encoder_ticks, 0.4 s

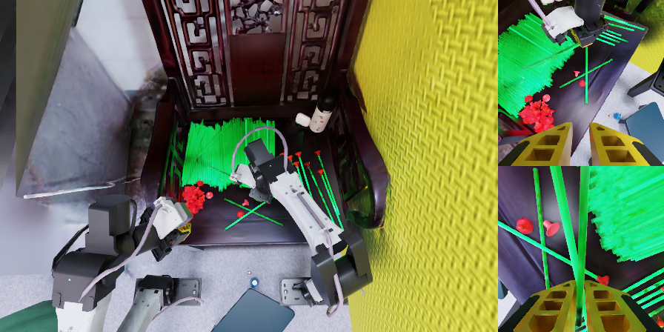R joints 26 98 77 -62 -3 -40, 301 -72 110, 9 11 -99, 92 -40 4, 5. L joints -6 52 71 -77 33 39, 172 121 281, 39 -58 -71, -82 -58 2, 13. Camera 75 -45 906, 36 1 -93, -1 -100 -2
2345,3165,2927,1347,2020,1591,5,1975,2637,2855,1169,2423,2487,13

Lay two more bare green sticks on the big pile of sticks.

2324,3242,3019,1327,2043,1856,0,1975,2637,2855,1169,2423,2487,13
